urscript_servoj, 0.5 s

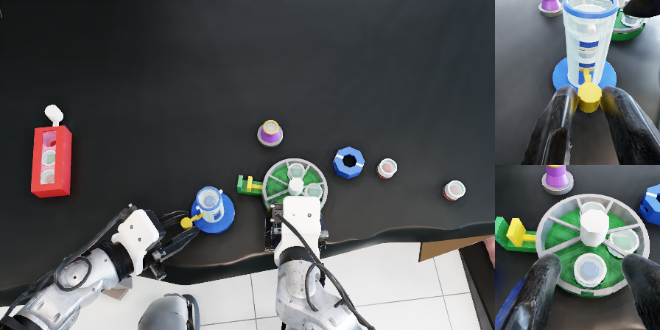R joints -1 -15 34 -23 34 40 -47, 276 -61 46, 82 4 -58, 4 -100 -1, 43. L joints 5 46 -30 -1 -27 -7 -21, 237 101 41, 60 -68 -42, -74 -67 1, 16. Camera 91 -8 723, 35 3 -94, 9 -100 0
servoj([-0.0212, -0.2626, 0.5900, -0.4071, 0.5888, 0.6922, -0.8209]) # right
rq_move(96) # right
servoj([0.0909, 0.7950, -0.5300, -0.0252, -0.4759, -0.1216, -0.3615]) # left
rq_move(198) # left

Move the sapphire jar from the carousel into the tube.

servoj([-0.0404, -0.2580, 0.6086, -0.2522, 0.5409, 0.5734, -0.7456]) # right
rq_move(93) # right
rq_move(255) # left
